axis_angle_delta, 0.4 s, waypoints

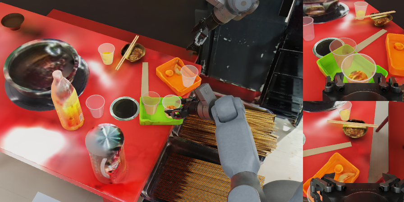R 614 -345 148, 56 5 -83, 9 -100 0, 102. L 594 -70 60, 70 -32 -64, -42 -91 0, 64. Camera 390 751 1154, 20 -59 -78, -94 -34 1

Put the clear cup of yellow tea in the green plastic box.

right position: 0.0 0.0 0.0; rotation: 0.28 0.95 -0.11 0.1; gripper: 10.3
left position: -0.1 -0.1 -0.8; rotation: 0.04 0.20 -0.98 0.5; gripper: 7.8
